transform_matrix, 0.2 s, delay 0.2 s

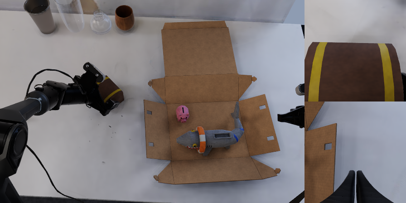R 345 -411 125, 51 4 -86, 11 -99 2, 1. L 412 167 46, 44 -46 -77, -70 -71 2, 99. Camera -3 3 857, 44 1 -90, 5 -100 2
right matrix: 0.852 0.110 0.511 0.345 0.103 -0.994 0.042 -0.411 0.513 0.016 -0.858 0.125; gripper: 0.001
left matrix: 0.561 -0.701 0.441 0.412 -0.529 -0.713 -0.460 0.167 0.637 0.024 -0.771 0.046; gripper: 0.099

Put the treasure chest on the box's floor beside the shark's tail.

right matrix: 0.861 0.110 0.496 0.340 0.093 -0.994 0.059 -0.407 0.500 -0.005 -0.866 0.122
left matrix: 0.548 -0.701 0.456 0.419 -0.535 -0.713 -0.453 0.165 0.643 0.004 -0.766 0.048; gripper: 0.072
